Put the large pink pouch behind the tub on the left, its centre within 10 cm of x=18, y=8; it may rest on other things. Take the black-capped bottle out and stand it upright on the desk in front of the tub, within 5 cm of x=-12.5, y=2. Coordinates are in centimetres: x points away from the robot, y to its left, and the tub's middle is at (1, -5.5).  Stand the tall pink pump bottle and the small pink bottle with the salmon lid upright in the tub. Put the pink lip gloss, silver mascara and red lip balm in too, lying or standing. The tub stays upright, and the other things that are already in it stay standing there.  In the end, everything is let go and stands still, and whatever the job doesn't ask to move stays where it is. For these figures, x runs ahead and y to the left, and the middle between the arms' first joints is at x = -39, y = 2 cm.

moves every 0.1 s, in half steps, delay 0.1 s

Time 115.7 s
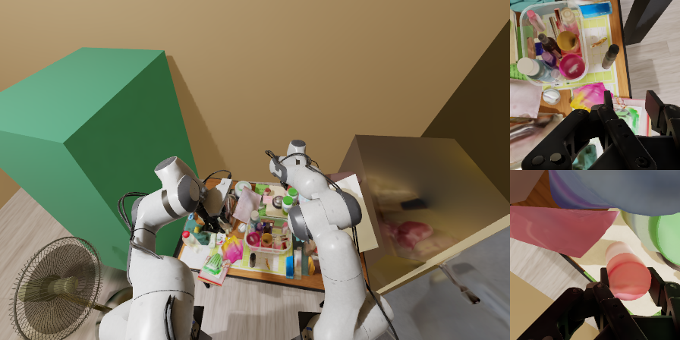C548 R552760447499600500420499439042e554647337 L474694349541590489475500403039e455633238

R494402498
R485360494
R479332488
R450344470
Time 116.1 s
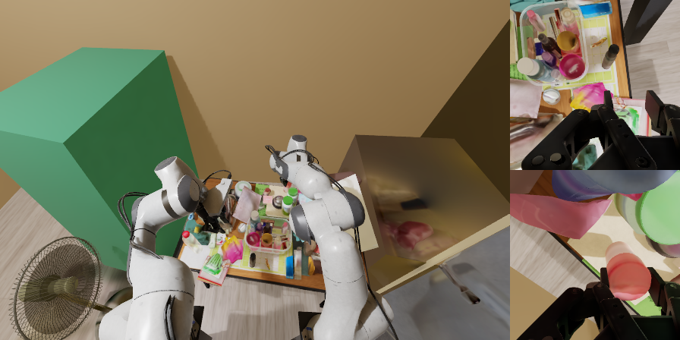C548 R549746448496600501421498438042e554643334 L474694349541590489475500403039e455633238

R420370454497502493490
R413416436497494490490
R420450426497486490490
R434472419497480490490
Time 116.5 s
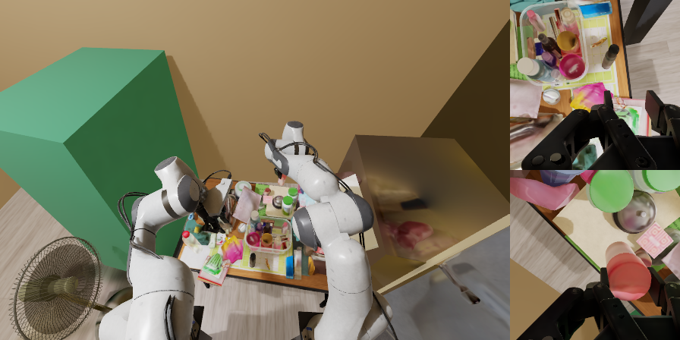C548 R536728443496600501425497434042e554635327 L474694349541590489475500403039e455633238

R467488433499486492490
R488490420499480492490
R500492410500472493490
R503492409502470494490
